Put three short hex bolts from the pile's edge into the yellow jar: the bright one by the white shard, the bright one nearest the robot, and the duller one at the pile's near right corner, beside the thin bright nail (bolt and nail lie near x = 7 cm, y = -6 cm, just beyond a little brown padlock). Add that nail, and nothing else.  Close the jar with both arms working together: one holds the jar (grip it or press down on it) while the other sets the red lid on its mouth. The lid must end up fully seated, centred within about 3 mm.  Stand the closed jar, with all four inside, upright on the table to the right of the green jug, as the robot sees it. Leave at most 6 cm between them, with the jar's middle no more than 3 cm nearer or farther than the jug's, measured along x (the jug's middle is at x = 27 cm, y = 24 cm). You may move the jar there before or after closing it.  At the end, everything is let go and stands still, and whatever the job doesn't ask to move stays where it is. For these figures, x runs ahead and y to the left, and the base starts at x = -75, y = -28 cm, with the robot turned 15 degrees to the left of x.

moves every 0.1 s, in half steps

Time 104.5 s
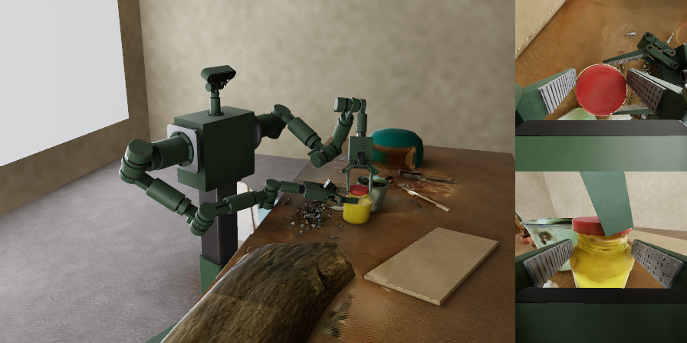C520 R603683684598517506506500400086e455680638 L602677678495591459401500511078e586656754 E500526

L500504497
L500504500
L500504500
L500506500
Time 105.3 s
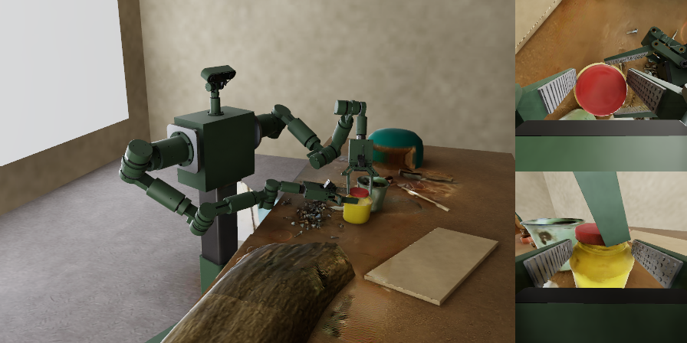C520 R603683684598517506506500400086e455681638 L603680678496591459401500511078e585658754 E500526

Re495508507 L497508500
L498508501
L500504500
hold
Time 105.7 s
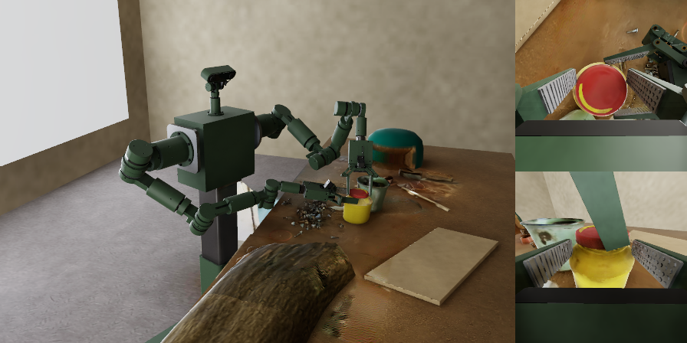C520 R603683684598517506506500400086e454681639 L603680678496591459401500511078e584659753 E500526

L500502500500500500514
L500500500500500500509
L498500501500500500507
hold
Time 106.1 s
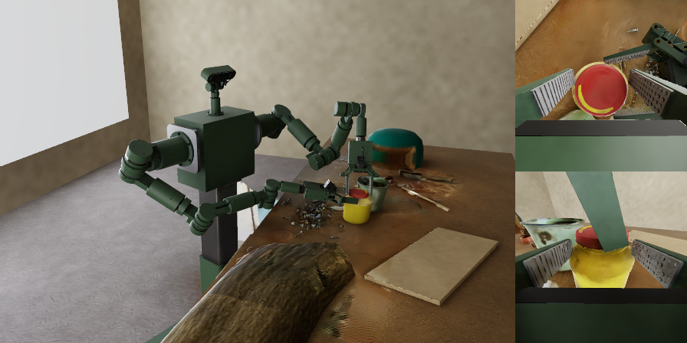C520 R603683684598517506506500400086e454681639 L602681678496591459401500511083e584659754 E500526

hold
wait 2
R494494500 L500492497
R492488499 L500484494
R486484499 L499478496
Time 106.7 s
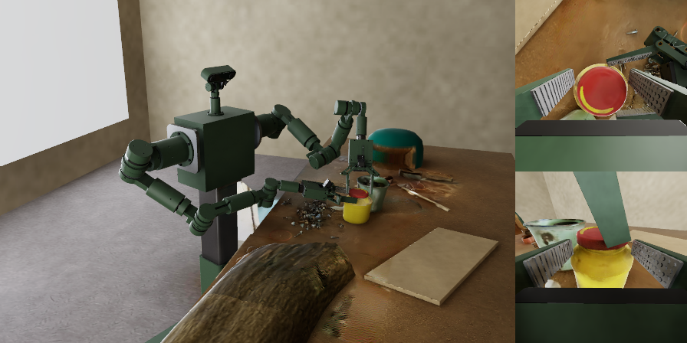C520 R602682685598518506506500400086e454681638 L603679677496591459401500511083e584658753 E500526

R480482499 L499476498
R487488498 L499484498
R490488498 L497484503
R487482498 L495478510
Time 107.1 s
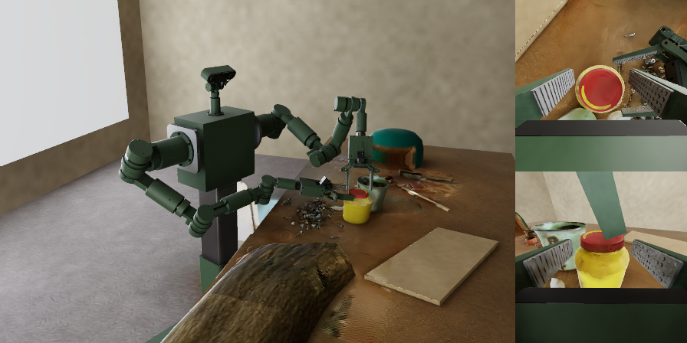C520 R599679684598518506506500400086e453682636 L602676678496591459401500511083e584655752 E500526

R486480499 L494474511
R485480498 L494474511
R492488499 L495484507
R500496500e495508510 L497492503
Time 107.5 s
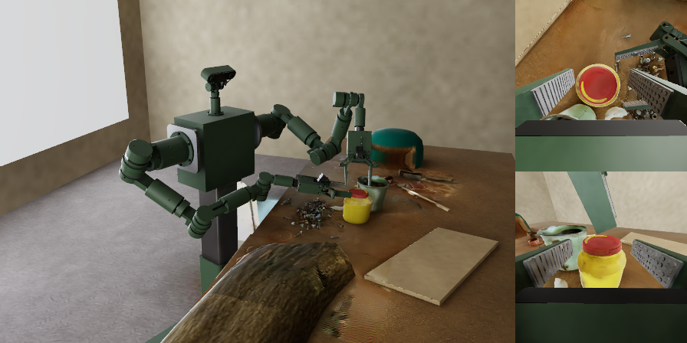C520 R596676684598518506506500400086e453682634 L601671680496591459401500511083e585653752 E500526

Re495510510 L498494501
L500494503
L500494503
L498494501
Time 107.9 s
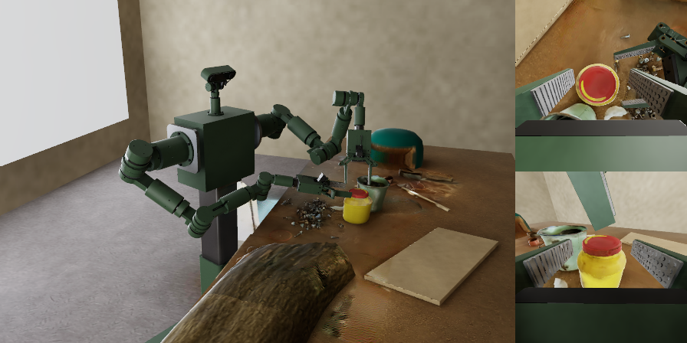C520 R596676684598518506506500400086e452683635 L601670680496591459401500511083e585652751 E500526

L498494501e492496491
L498496501e492496491
L497496500
L498494501
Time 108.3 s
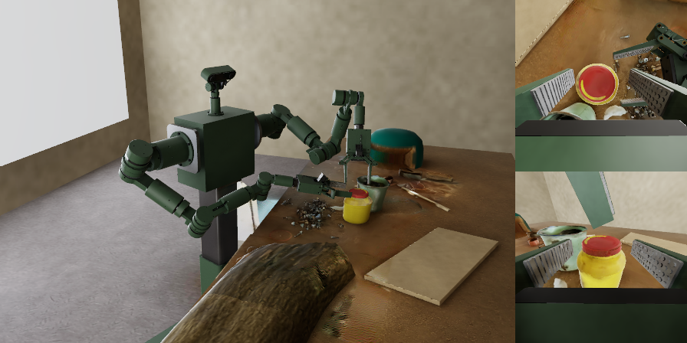C520 R596676684598518506506500400086e452683635 L601669681496591459401500511083e584652751 E500526

L498494501
L498496501
hold
hold
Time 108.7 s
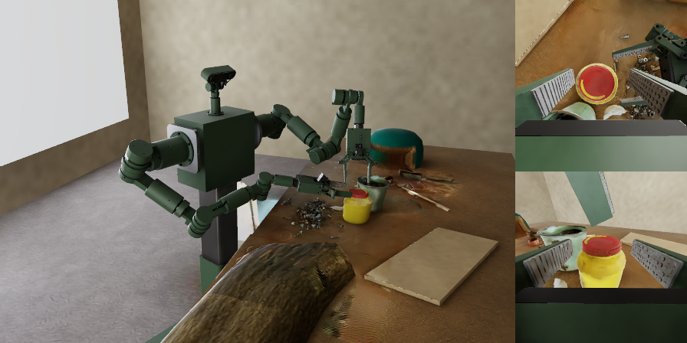C520 R596676684598518506506500400086e452683635 L600669681496591459401500511083e584652750 E500526

hold
hold
hold
hold
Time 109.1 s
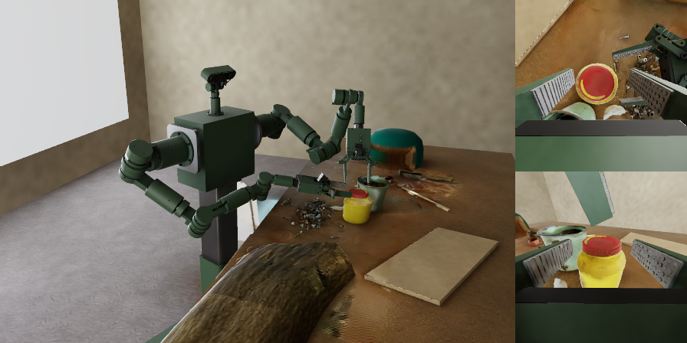C520 R596676684598518506506500400086e452683635 L600669681496591459401500511083e584652750 E500526

hold
hold
hold
hold
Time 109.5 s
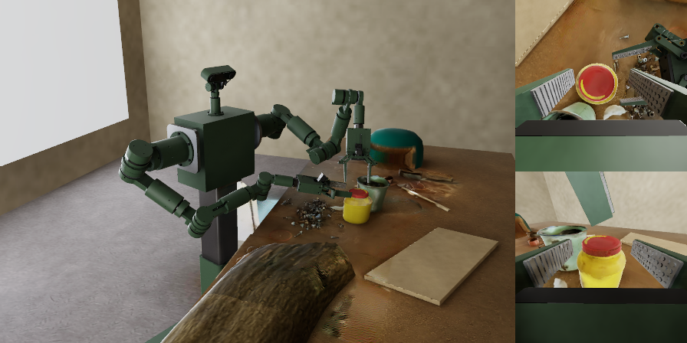C520 R596676684598518506506500400086e452683635 L600669681496591459401500511083e584652750 E500526

hold
hold
hold
